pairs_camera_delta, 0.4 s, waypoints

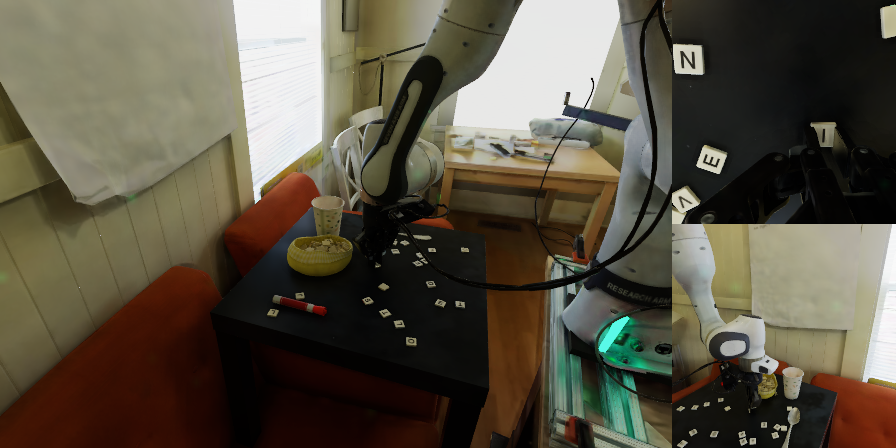R 98 93 910, 0 89 46, -82 26 -50, 17. Camera 520, 1 -88 -47

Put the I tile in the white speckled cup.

position x=-67 y=-143 z=+13 rotation rx=+0.0 ry=+0.4 rz=+0.3 grip=-17
